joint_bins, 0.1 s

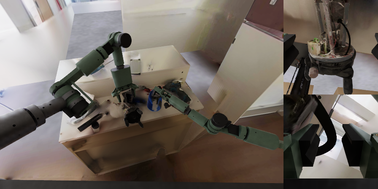R joints 129 -61 -147 -98 -47 22 -20, 638 -85 156, 71 71 0, -34 34 88, 27. L joints 15 105 -71 -38 -40 111 -76, 608 89 112, -25 -12 -96, 48 -88 -1, 75. Torso joints 627. Base. Head 0 48. Camera 105 0 709, 67 1 -74, 1 -100 0

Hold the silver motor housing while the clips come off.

128 128 128 128 128 128 128 98 128 128 128 128 128 127 128 255 128 128 128 128 128 128
